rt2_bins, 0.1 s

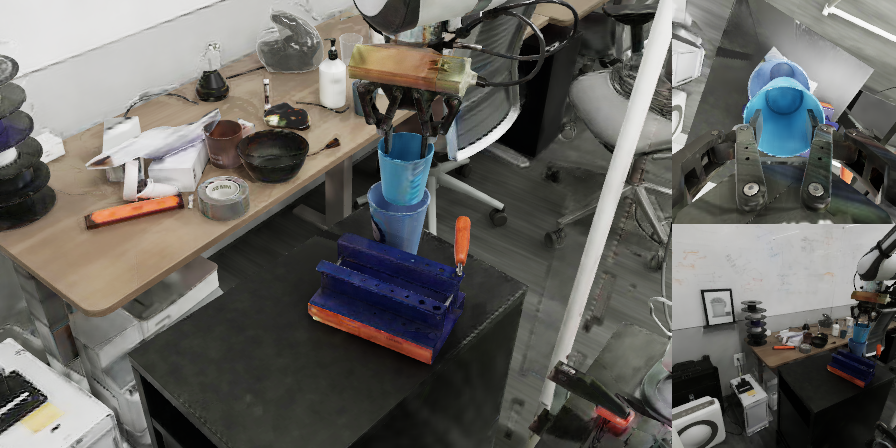R 526 -152 220, 0 1 -100, -91 -42 0, 46. Camera 46 548 739, 52 -60 -61, -76 -65 0

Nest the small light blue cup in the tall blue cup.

0 128 128 128 128 128 128 38
